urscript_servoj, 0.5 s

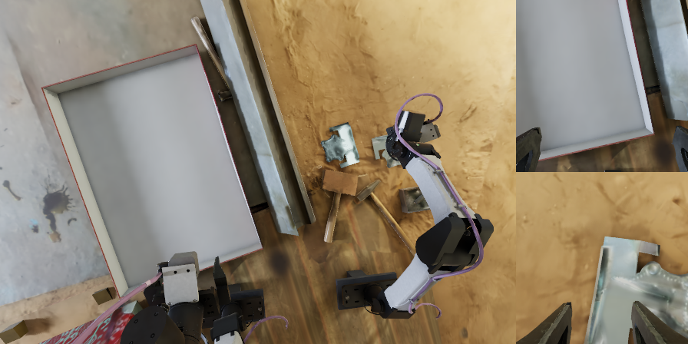R joints -9 146 102 -27 37 56, 508 -414 84, 18 -64 -75, -96 -29 2, 40. L joints 14 74 89 -80 7 10, 269 276 412, 44 -2 -90, 2 -100 3, 90. Camera 475 166 904, -6 -7 -100, -9 -99 8
servoj([-0.1604, 2.5432, 1.7887, -0.4626, 0.6453, 0.9834]) # right
rq_move(141) # right
servoj([0.2376, 1.2973, 1.5615, -1.3938, 0.1214, 0.1796]) # left
rq_move(0) # left

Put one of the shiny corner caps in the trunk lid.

servoj([-0.1624, 2.7651, 2.0815, -0.6490, 0.7409, 1.1374]) # right
